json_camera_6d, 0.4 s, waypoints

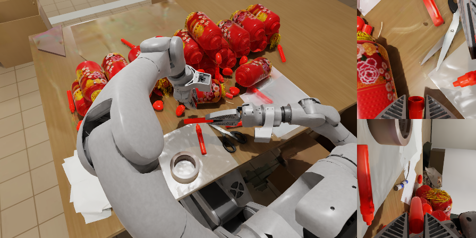R 115 0 789, -97 6 23, -23 -50 -84, 20. L 64 -60 862, 28 36 89, -20 93 -31, 23. Camera 749, 0 -58 -81
{"right": {"position": [0.115, 0.000, 0.789], "rotation": [-0.067, 0.864, -0.499, -0.226, -0.501, -0.836], "gripper": 0.020}, "left": {"position": [0.064, -0.060, 0.862], "rotation": [0.938, 0.092, -0.334, -0.202, 0.929, -0.310], "gripper": 0.023}}

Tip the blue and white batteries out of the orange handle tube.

{"right": {"position": [0.141, 0.003, 0.791], "rotation": [-0.117, 0.833, -0.541, -0.216, -0.553, -0.804], "gripper": 0.000}, "left": {"position": [0.064, -0.060, 0.862], "rotation": [0.938, 0.093, -0.333, -0.202, 0.929, -0.309], "gripper": 0.000}}
